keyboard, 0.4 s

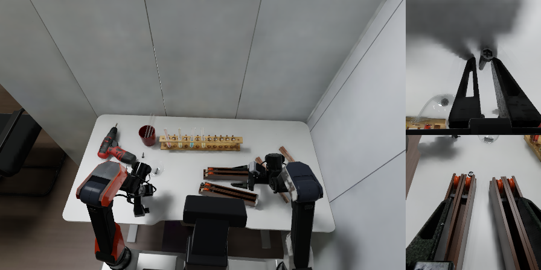R 146 928 410, -96 24 12, 12 -1 99, 64. L -257 1029 371, -2 98 20, -99 1 -13, 15. Camera 1042, 1 83 56, 100 -1 0

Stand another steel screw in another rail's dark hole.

L> a1 x15
